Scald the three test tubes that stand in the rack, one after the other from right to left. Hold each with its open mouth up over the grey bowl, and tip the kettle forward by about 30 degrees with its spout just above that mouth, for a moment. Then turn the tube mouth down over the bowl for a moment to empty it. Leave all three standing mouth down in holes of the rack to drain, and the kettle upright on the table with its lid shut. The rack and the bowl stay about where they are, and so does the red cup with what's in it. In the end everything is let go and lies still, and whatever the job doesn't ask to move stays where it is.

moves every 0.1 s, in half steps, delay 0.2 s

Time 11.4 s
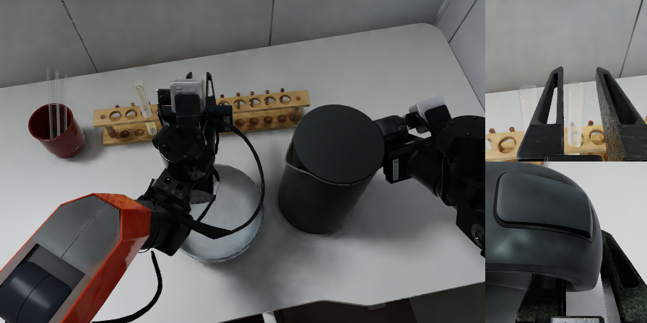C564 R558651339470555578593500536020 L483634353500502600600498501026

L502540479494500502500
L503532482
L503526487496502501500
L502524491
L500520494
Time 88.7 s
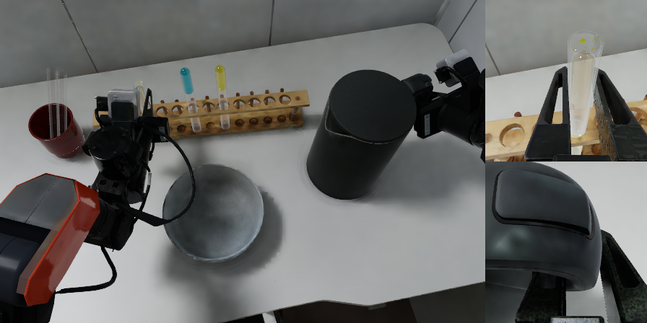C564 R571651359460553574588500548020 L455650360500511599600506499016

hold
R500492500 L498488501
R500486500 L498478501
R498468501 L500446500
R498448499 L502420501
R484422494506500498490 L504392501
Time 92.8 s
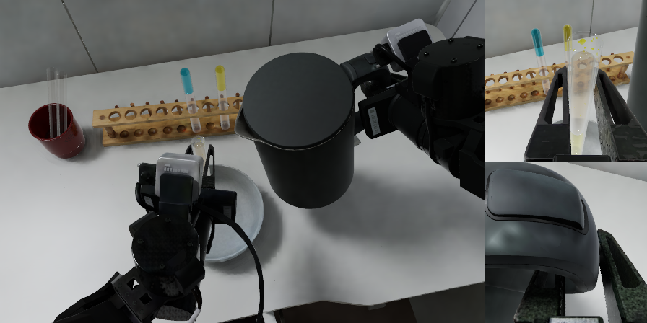C564 R543614339478553582592482536020 L487616314511517598599501489017

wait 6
R493488498501500496490
R486474495504500493490
R471446492511500487490
R459424488514500484490
R459424488514500482490
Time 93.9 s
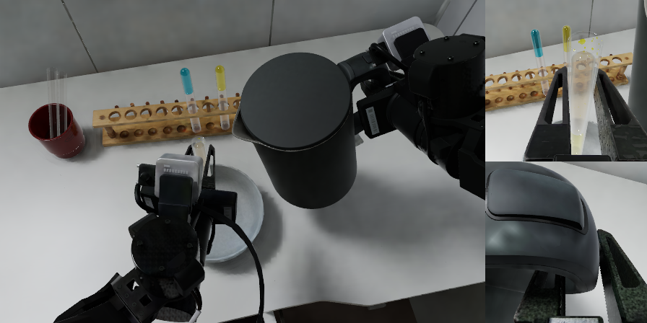C564 R541610338482552584591475535020 L487616314511516598599500489017

R464432491513498480490
R473450493511500478490
R478460494508500477490
R482472495505500482490
R487478497505500488490
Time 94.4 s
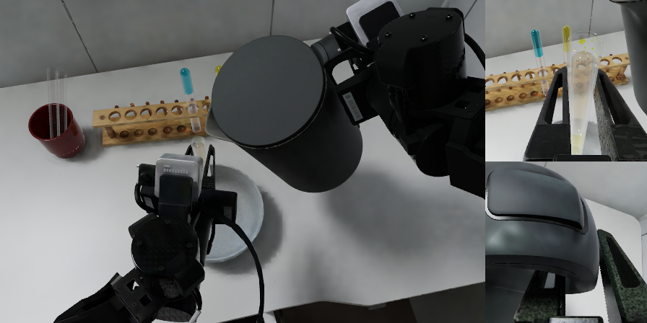C564 R534595336490546588584456532020 L487616314511516598599500489017

R496490499502502493490
hold
hold
hold
hold
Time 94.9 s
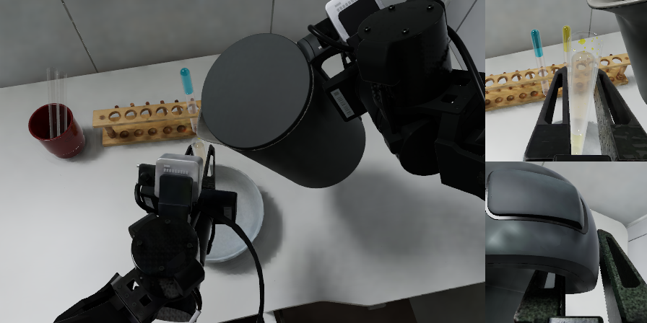C564 R532592336491544589582452532020 L487616314511516598599500489017

hold
hold
hold
hold
hold
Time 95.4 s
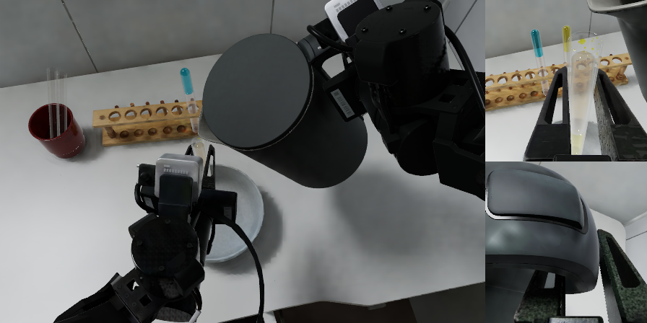C564 R532593336493545589582451531020 L487616314511516598599500489017

R505508503499500504490
R512516505496500509490
R525534510493500519490
R541546512490500525490
R550554515490502530490 L500500500504500499490
R552560515489504528490 L499502498510498499490
R539542512493504521490 L499506498508498500490
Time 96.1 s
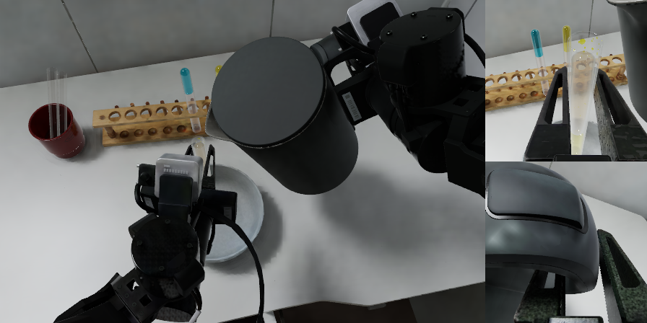C564 R537602338484549586588468535020 L487615314511515598599499489017

R535540515494502516490 L501512498511498501490
R537544521495500518490 L501510498517498502490
R534540520496502516490 L503514497515498500490
R541546522496504509490 L504520499509498502490
R539552527496500509490 L502514499509498502490
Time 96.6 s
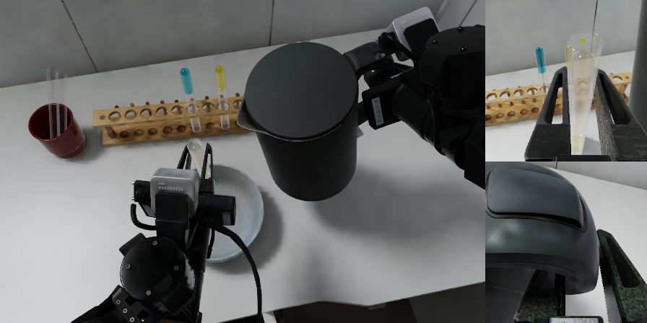C564 R546613342479551583593483534020 L486614313509502600600499491017

R539554529496500509490 L502510499508500500490
R545560527496502507490 L502510501500500471490
R544562525496500507490 L502510501494502441490
R539558522496500507490 L502506499496502439490
R543560521496500507490 L500504500496502439490
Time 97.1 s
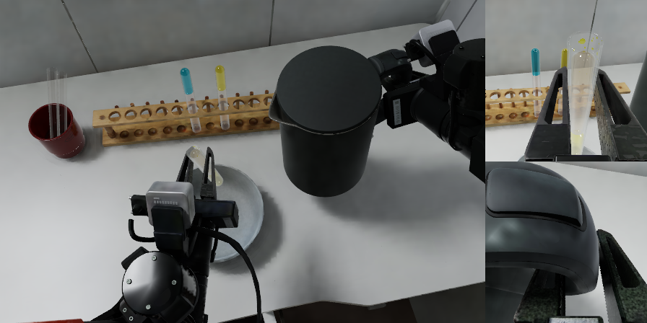C564 R555625349475551583594491534020 L486616313508497600597477492017

R543562519496498509490 L501504502494504433490
R544560517494498510490 L501504502495504437490
R544562515492498508490 L500502500494502435490
R539558512494496508490 L498504501494502433490
R532550512493496506490 L499502502495502443490
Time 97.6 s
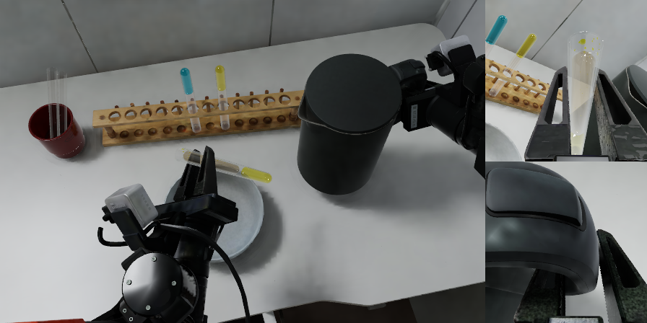C564 R565637354472551581594497534020 L487616313509497600566425492017

R519536503493498504490 L499502502498500469490
R510532499495498505490 L499502502498500461490
R506528498497496505490 L500502500495502445490
R505534496495496505490 L500504500496502449490
R507532494493498504490 L498504501496502464490
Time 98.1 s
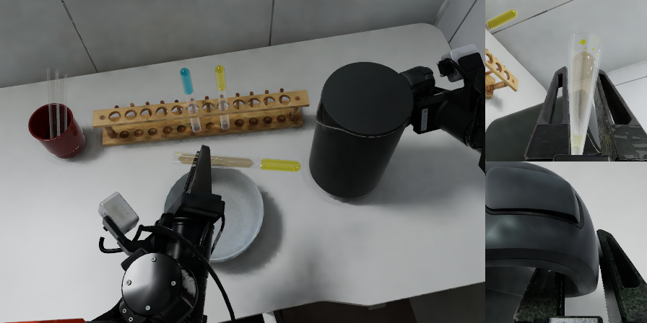C564 R570644357470551581594500535021 L487616313509497600525403494017

R500528492495496504490 L499504502497502459490
R498524492497496503490 L499502502495502452490
R498526492497496503490 L499502502496502447490
R497526490495498504490 L501502502496500455490
R497526488492498502490 L501502502495502437490
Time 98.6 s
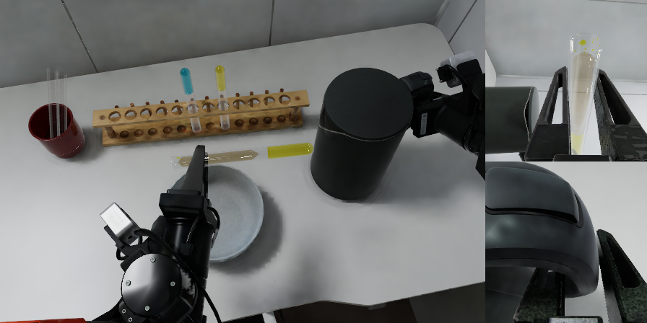C564 R571648357470550581594500535021 L487616313509497600482402498016

R499530488492498502490 L501504502492504413490
R499530488492498502516 L499504502492504405490
R498530486490498501516 L500504500492504403490
R500530484489498499514 L500504500492502403490
R498542478485496498500 L501504502492502405490
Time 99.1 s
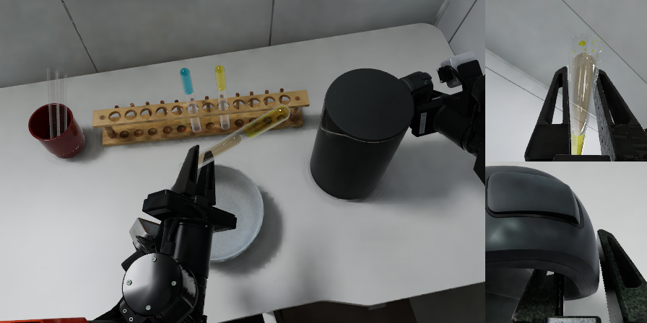C564 R572646359470546583594501534033 L487616313509496600418443505016

R498544478485496498500 L502504501496502447490
R498544478485496498500 L502502501499502488490
R499540482485498500500
R500532485489498499500
R500522492494500500500
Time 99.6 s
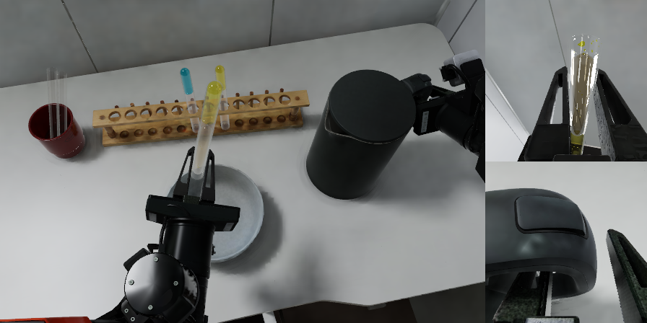C564 R571648358469548582594502535035 L487616313508497600402481507017

R501512496
R499504498
hold
hold
R505496486
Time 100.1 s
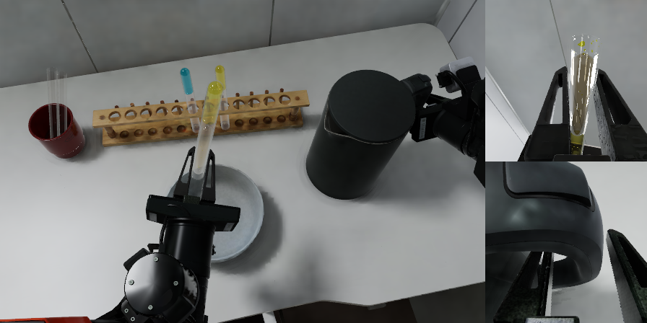C564 R571650357469551580594502535035 L487616313508497600402481508017

R511490474
R521474455
R528462444502500501500
R529462446
R527442447507494504500
R522420446509486510500
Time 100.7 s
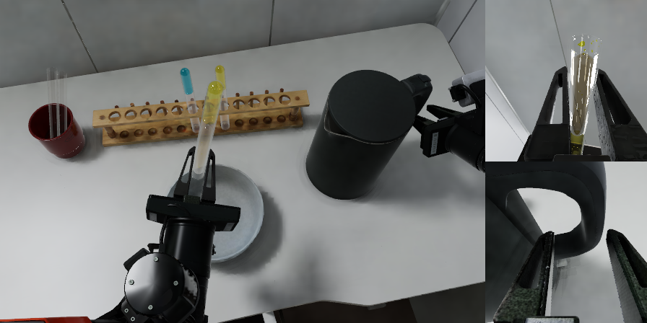C564 R574647346467552579593504536035 L487616313508496600402481508017

R508398452514480513500
R489392460516476514500
R455404467514472513500
R435418466513470511500
R424442471508470508500
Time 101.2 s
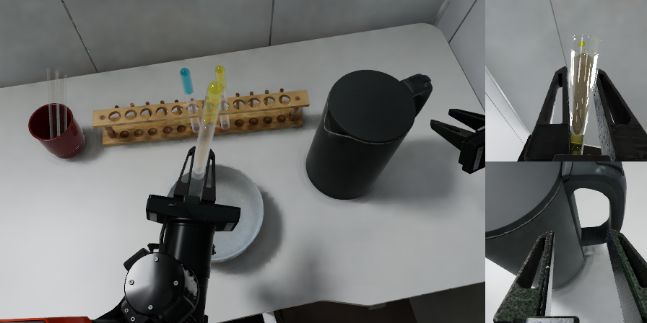C564 R571628334446542573583512555035 L487616313508496600402481508017

R427460477507474504500
R430468478505476505500
R456476485503486503500
R455476488503486503500
R442474485503482503500
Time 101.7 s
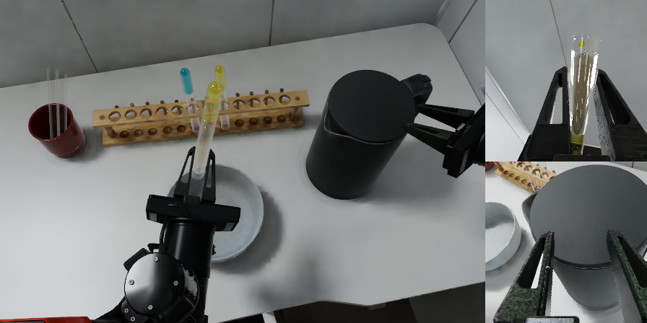C564 R554620328429537560568513572035 L487616313508496600402481508017

R428472480505476505500
R456480489505486503500
R456480489503486503500
R444474486503480503500
R431468484504476505500
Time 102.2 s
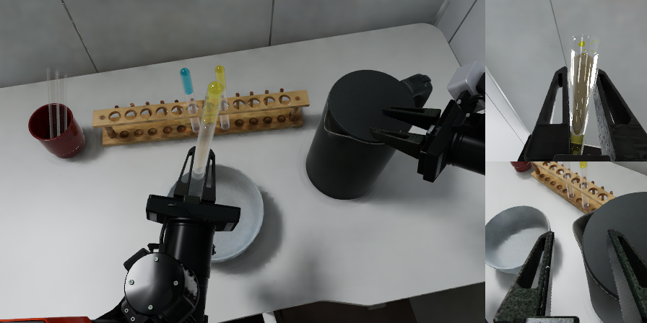C564 R542616324420534550557514581035 L487616313508496600402481508017

R456478491503484503500
R456476491503484503500
R445470488503480503500
R431462484504476505500
R431464484504474507500
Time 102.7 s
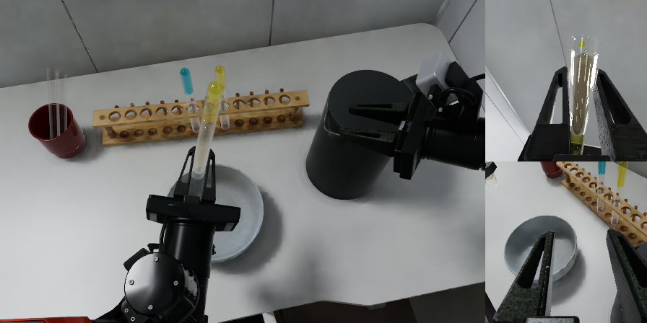C564 R528610320412531535541514590035 L487616313508496600402481508017

R431464482504474507500
R433468483504476507500
R460478490503486503500
R467482493503488503500
R464480491503486503500
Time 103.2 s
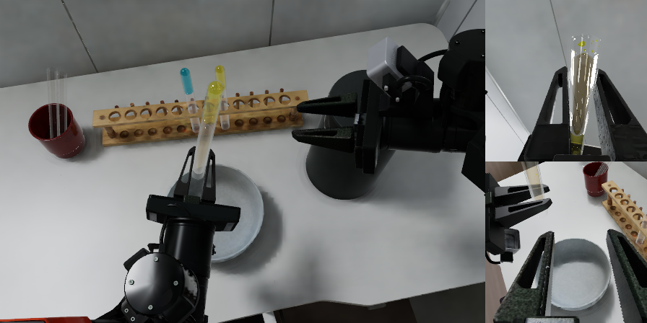C564 R512604315405526517522514597035 L487616313508496600402481508017

R462480490504486505500
R469484492503490503500
R475486492503490503500
R482486497503492503500
R487490499
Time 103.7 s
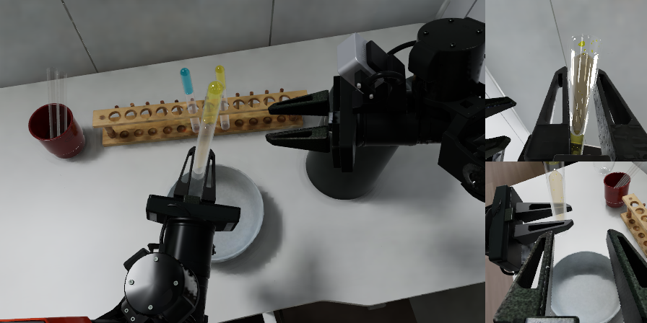C564 R505601313403524509512514598035 L487616313508496600402481508017

R487492499502496501500
R487490497
R487492497501496502500
R487490497501496504500
R492492500
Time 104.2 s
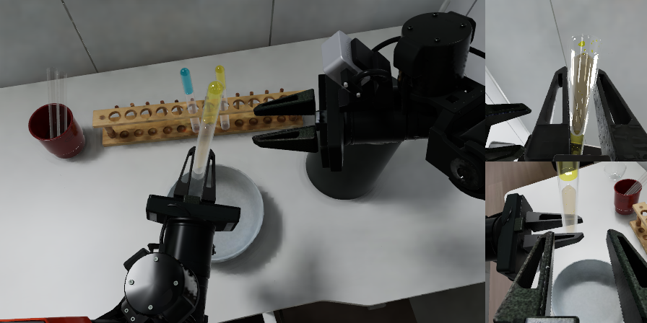C564 R501600311403523504507513599035 L487616313508496600402481508017

R499494502
R501494504
R501494504
R501494504
R501494504
R503494503
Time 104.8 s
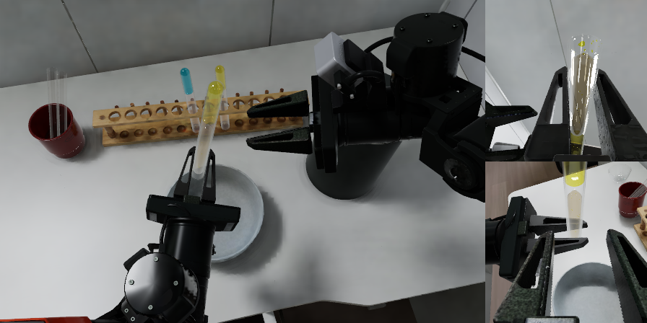C564 R500600311403522502505513599035 L487616313508496600402481508017

R501496502
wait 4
R492500500
R481504499
R464508498
R455514496
